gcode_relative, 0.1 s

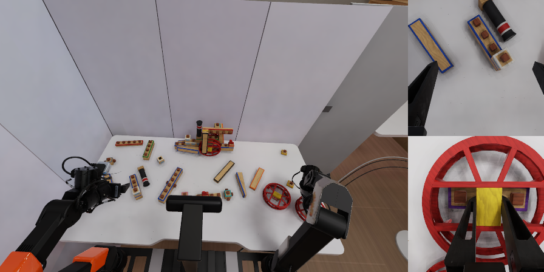R 210 -523 46, -11 -48 -87, -97 23 -1, 24. L 225 327 175, 69 -1 -72, -3 -100 -1, 97. Camera -100 -13 808, 70 -1 -72, 3 -100 4

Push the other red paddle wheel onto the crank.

T1 G91 G1 X-0.8 Y-1.5 Z-1.1 A-0.4 B0.0 C-1.2 S0.0
